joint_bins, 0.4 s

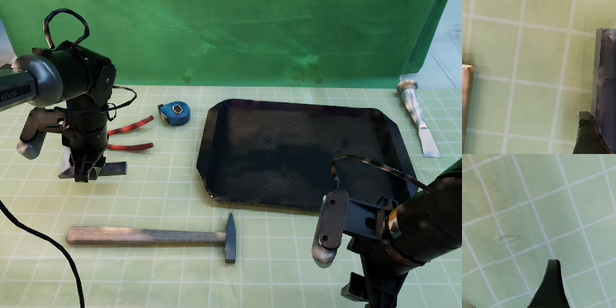R joints 37 75 -43 2 52 -36, 187 -149 101, 11 12 -99, 94 -33 7, 60. L joints -11 114 -84 16 67 -115, 384 282 60, 0 25 -97, 99 12 4, 23. Camera 13 24 528, 66 0 -75, 2 -100 2

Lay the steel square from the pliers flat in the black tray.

128 128 128 128 128 128 153 128 128 128 128 128 128 0
